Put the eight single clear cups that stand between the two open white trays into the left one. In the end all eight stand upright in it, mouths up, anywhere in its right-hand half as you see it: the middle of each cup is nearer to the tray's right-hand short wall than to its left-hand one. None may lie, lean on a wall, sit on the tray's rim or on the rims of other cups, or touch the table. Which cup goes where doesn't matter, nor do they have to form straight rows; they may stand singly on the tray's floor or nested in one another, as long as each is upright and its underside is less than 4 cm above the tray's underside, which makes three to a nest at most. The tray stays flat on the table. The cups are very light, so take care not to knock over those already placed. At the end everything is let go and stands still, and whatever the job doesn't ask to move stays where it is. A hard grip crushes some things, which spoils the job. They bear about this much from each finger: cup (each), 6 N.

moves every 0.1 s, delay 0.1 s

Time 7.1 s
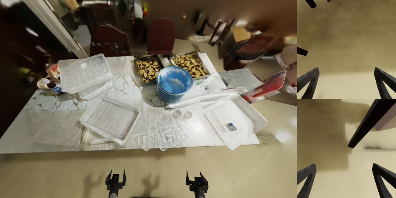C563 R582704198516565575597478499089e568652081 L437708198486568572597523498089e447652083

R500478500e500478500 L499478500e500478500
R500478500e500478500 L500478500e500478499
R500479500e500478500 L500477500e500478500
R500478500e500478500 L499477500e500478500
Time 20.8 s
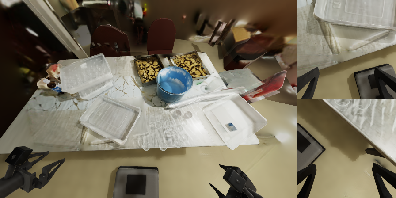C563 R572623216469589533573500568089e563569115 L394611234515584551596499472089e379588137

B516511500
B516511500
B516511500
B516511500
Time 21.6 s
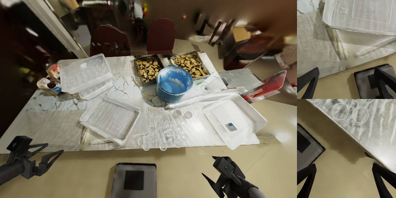C563 R567623225469589533573500568089e557569123 L389611242515584551596500472089e373588145

B516511500
B516511500
B516511500
B516511500
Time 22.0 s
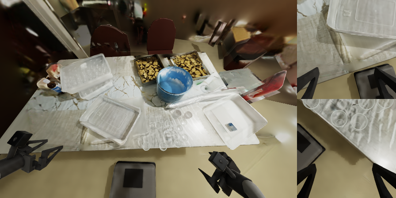C563 R564623229469589533573500568089e554569127 L386611246515584551596500472089e371588149

B516511500
B516511500
B517511500
B517511500
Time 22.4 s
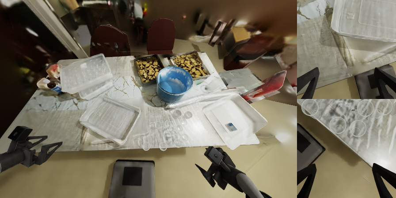C563 R562623233469589533573500568089e552569131 L383611250515584551596500472089e368588153

B517511500
B516511500
B516511500
B516511500
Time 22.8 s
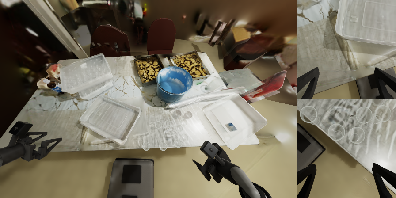C563 R559623237469589533573500568089e549569135 L381611254515584551596500472089e365588157

B516511500
B516511500
B516512500
B516512500
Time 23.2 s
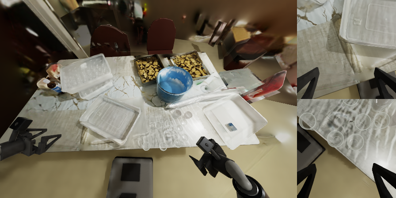C563 R556623241469589533573500568089e547569139 L378611258515584551596500472089e363588161

B517512500
B517511500
B517511500
B516511500
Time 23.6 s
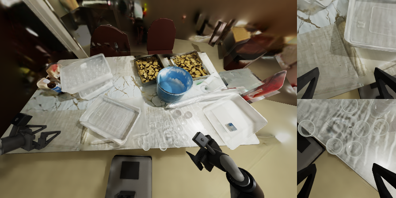C563 R553623245469589533573500568089e544569143 L375611263515584551596500472089e360588165

B516511500
B516511500
B516511500
B516511500
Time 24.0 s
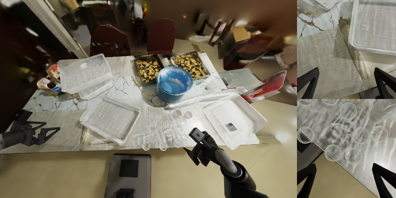C563 R551623249469589533573500568089e541569147 L373611267515584551596500472089e357588169

B516511500
B516511500
B517511500
B512508500
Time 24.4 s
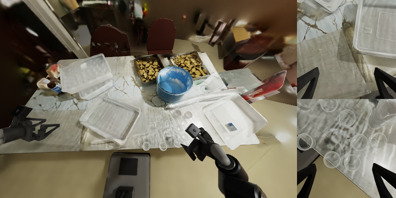C563 R548623253469589533573500568089e539569151 L370611271515584551596500472089e355588173

B508506500
B504503500
hold
hold
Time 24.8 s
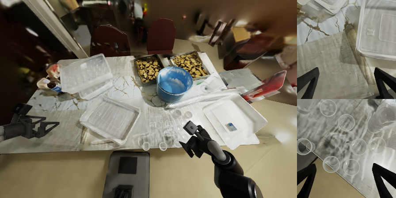C563 R547623255469589533573500568089e537569154 L368611273515584551596500472089e353588175

hold
R498500499500498501494
R495500499500497501494
R484503495500490500488
R474505492500483500488
R461508487499470500488
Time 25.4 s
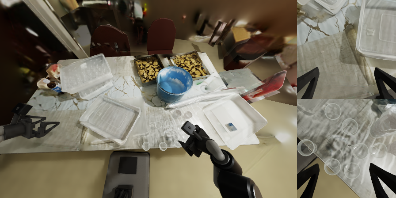C563 R542622256465588532566499575076e537569154 L368611273515584551596500472089e353588176

R457509485499461500490
R453510484499456499493e508489513
R457510484499457499500e510485520
R456509485499469499500
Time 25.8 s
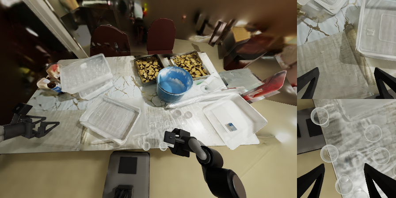C563 R524627249452588508518500598062e539566155 L369611273515584551596500472089e353588176

R459504491500481498500
R454506489500491499500
R454509488
R460513489
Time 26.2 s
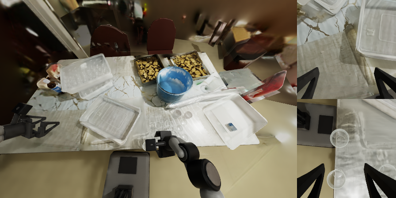C563 R505629246453588497492499600062e541563159 L369611273515584551596500472089e353588176

R465519488
R480518494
R490516498
R501509504
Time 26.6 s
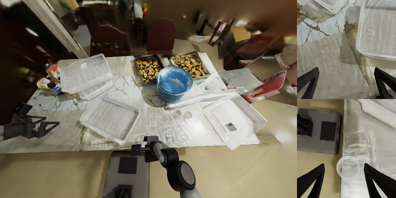C563 R492636241451587495492501600062e541563160 L369611273515584551596500472089e353588176

R502505503
R503501503
R502500502
R503500501
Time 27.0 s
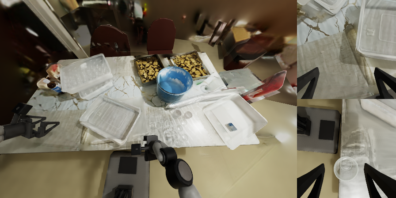C563 R492638241452588495492501600062e542562162 L369611273515584551596500472089e353588176

R502500501
R502501501
R502500501
hold
hold
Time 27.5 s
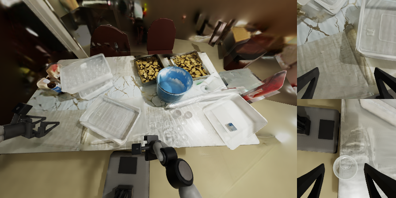C563 R493638242453588496492501600062e542562162 L369611273515584551596500472089e353588176

hold
R500503501
R500507501
R500513501
R500515503
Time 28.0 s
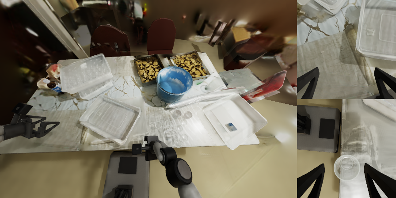C563 R493641241454588495493502600062e542562163 L369611273515584551596500472089e353588176

R499513503
R499510503
R498506503
R497505502
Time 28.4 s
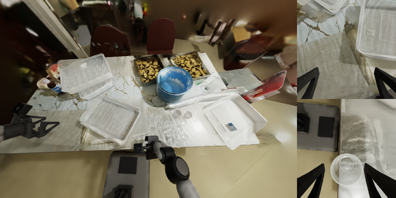C563 R494647241454589495493502600062e540565164 L369611273515584551596500472089e353588176

R497501502
R498499502
R498499501
R498499501
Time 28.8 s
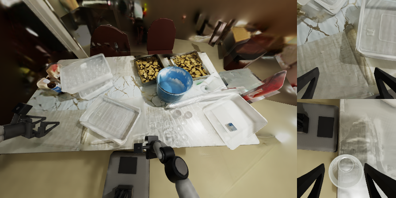C563 R494648242454589496493501600062e540566164 L369611273515584551596500472089e353588176

R498499500
R498499500
hold
hold
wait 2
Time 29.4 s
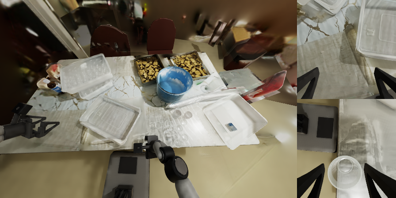C563 R493648242453588496493501600062e540566164 L369611273515584551596500472089e353588176

hold
R500499500500500500494
R500499500500500500494
R500499500500500500488
R500499500500500500489
R500499500500500500493
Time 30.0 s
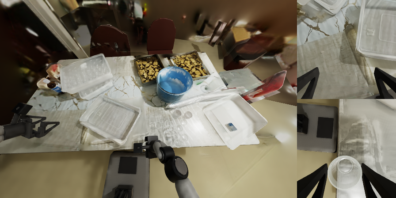C563 R493648242453588496493501600050e540566164 L369611273515584551596500472089e353588176

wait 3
R501496500
R501492500
R500474500
R501458500
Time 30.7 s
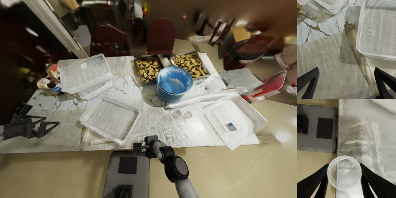C563 R493645242452588497493500600047e540565164 L369611273515584551596500472089e353588176

R491451507499502499500
R479452513497505499500
R463471530498509500500
R456484551501511500500
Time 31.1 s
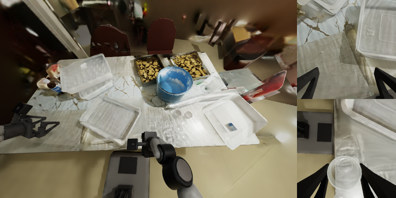C563 R488628247453588498498502600047e542560167 L369611273515584551596500472089e353588176

R447491567503515499500e466541554
R437485575504516501500e454544560
R437479574505514502500
R447483568504515501500
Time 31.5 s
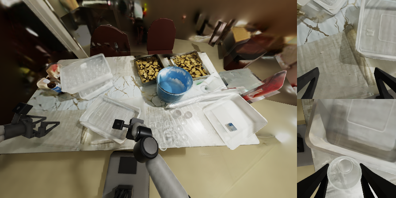C563 R469629267454589506518503598047e531571185 L369611273516584551596500472089e353588176

R448490561502515501500
R443492558502513502500
R451502551501511501500
R457510544501509501500
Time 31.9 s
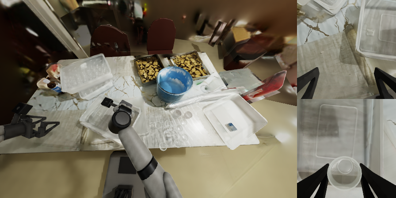C563 R451628291457589516537501593047e511577205 L369611273516584551596500472089e353588176

R472517527501506501500
R485522512501503501500
R496517503
R502513499
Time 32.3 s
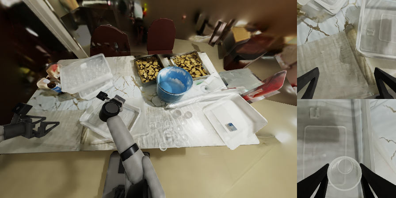C563 R441635300457588519542501591047e497579213 L368611273515584551596500472089e353588176

R503503502
R503499503
R502498504
R502498503
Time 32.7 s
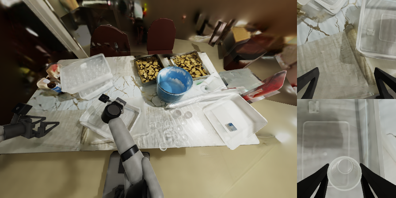C563 R441637299457589518542502591047e496580212 L368611273515584551596500472089e353588176

R502498503
R501498502
hold
hold
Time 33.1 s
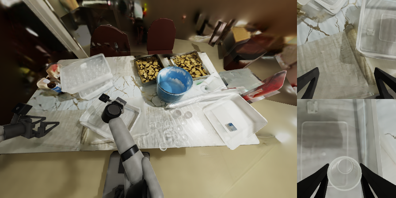C563 R441637300458589519543501590047e496580212 L368611273515584551596500472089e353588176

hold
R500504502
R500509503500502500500
R500517503
R499520502
R499522499
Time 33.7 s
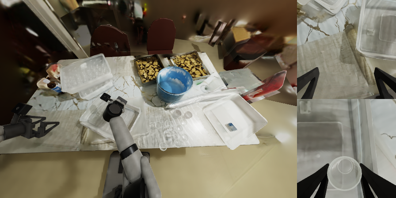C563 R442640303458588521545499590047e494580213 L368611273515584551596500472089e353588176

R499520497
R499512498
R498507499
R499503499
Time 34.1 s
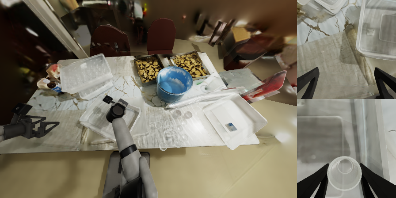C563 R442646302458589521545500590047e492581212 L368611273515584551596500472089e353588176

R500502499
hold
hold
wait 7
R500499500500501500516
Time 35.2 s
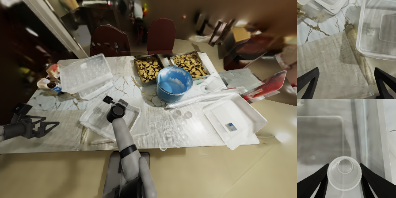C563 R442647302458588521544500590047e492581212 L368611273515584551596500472089e353588176

R500499500500501499516
R500495500500500500510
R499491501
R502473499
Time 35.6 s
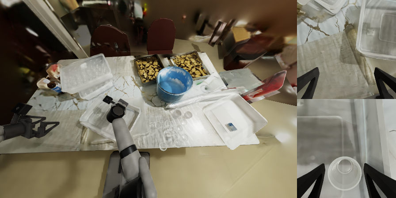C563 R441646303458588522544499590061e492581212 L368611273515584551596500472089e353588176

R507459495
R533462488500498500500
R554476478499496500500
R575497469497497498500
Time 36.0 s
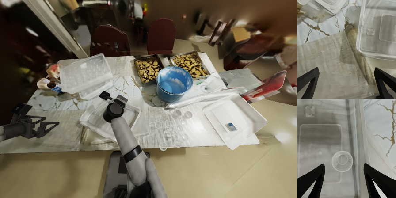C563 R446631301456587523542498591061e501579210 L368611273515584551596500472089e353588175

R581509465496498497500
R575508464497496498500
R572505466498495499500
R573504466498495499500
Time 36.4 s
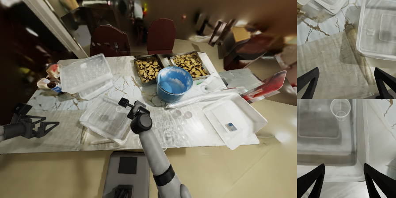C563 R476631290457588520539498592061e521576196 L368611273515584551596500472089e353588176

R572506465497495499500
R564508467497496499500e530477469
R558510469497497499500e524478474
R540517478497498500500
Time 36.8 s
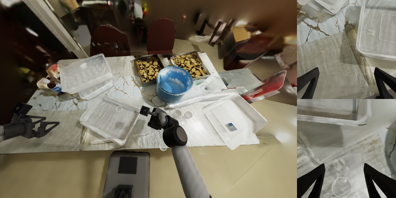C563 R503632279456588517534499594061e534570182 L368611273515584551596500472089e353588176

R525524486
R506518492
R498510495
R496504499
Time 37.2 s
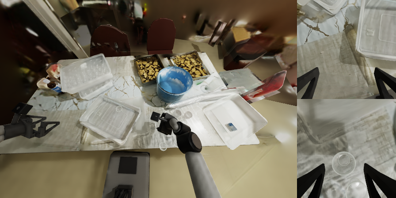C563 R514638274456589516534500594061e536569178 L369611273516584551596500472089e353588176

R497502499
R498502499
R498501499
R498500499
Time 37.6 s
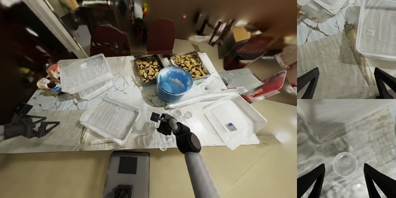C563 R514639273456589515534501594061e536569178 L369611273516584551596500472089e353588176

R498500499
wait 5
R498503501
R497507502
R497513502
R498514504
R499514503
